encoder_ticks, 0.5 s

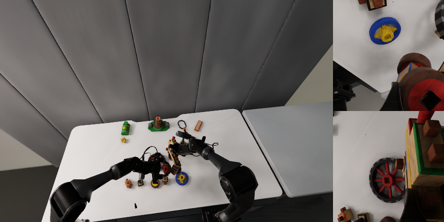R joints 17 96 -55 32 31 7, 349 -115 150, 36 40 -84, -16 -87 -48, 31. L joints -46 94 -58 -43 28 -85, 237 -52 179, 12 -65 -75, 94 -17 30, 51. Camera -75 -47 1007, 65 -4 -76, -9 -100 -3
2246,3135,1419,2412,2404,2126,31,1529,3117,1384,1560,2367,1086,51

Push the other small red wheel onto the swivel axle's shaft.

2246,3135,1419,2412,2404,2126,0,1523,3124,1382,1558,2364,1084,11
